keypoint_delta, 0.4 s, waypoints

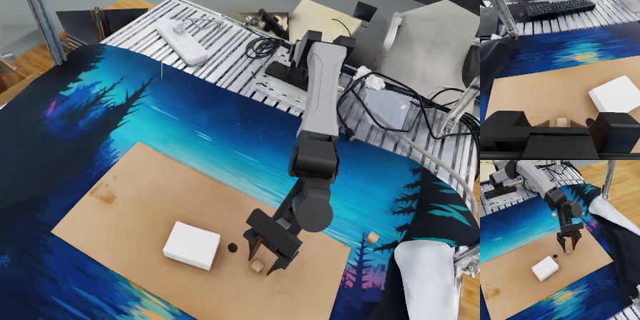R 111 650 238, -46 70 -55, -77 -1 64, 42. Camera 680, 8 79 60, 99 -10 0

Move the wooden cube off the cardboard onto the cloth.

R495507500506500496499501501
